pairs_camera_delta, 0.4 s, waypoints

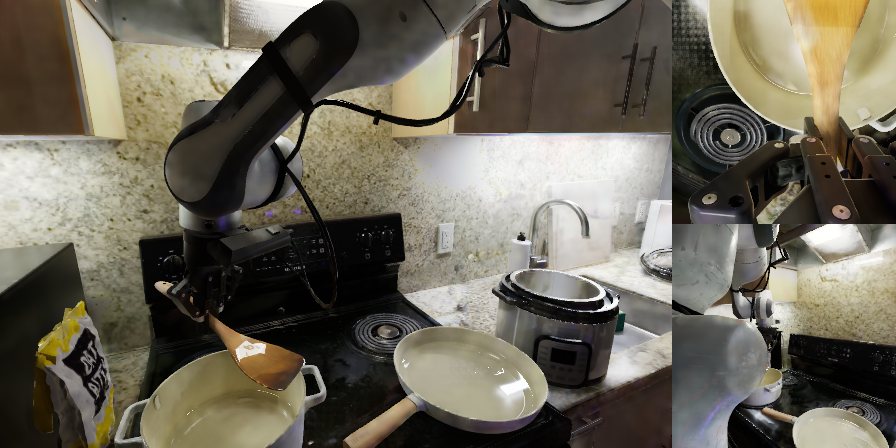R -213 165 545, -12 96 26, -46 17 -87, 17. Camera 490, -2 -97 -23

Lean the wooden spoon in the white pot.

position x=-32 y=+7 z=+6 rotation rx=+1.3 ry=+4.5 rz=-0.6 grip=-17
